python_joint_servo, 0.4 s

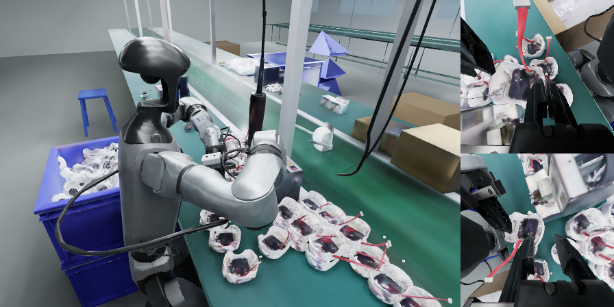R joints -82 -82 54 -29 92 63 22, 218 -82 156, 7 53 -84, 92 -37 -16, 31. L joints -83 62 -72 -48 -57 40 -22, 146 -34 124, -12 -69 -71, -91 36 -19, 4. Camera -50 -572 583, 34 80 -50, 92 -39 0
right.servo_j([-1.430, -1.429, 0.945, -0.515, 1.608, 1.106, 0.390])
right.gripper.move(0.031)
left.servo_j([-1.452, 1.082, -1.262, -0.840, -0.989, 0.702, -0.384])
left.gripper.move(0.004)

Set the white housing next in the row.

right.servo_j([-1.356, -1.429, 0.947, -0.546, 1.632, 1.011, 0.319])
right.gripper.move(0.032)
left.gripper.move(0.000)
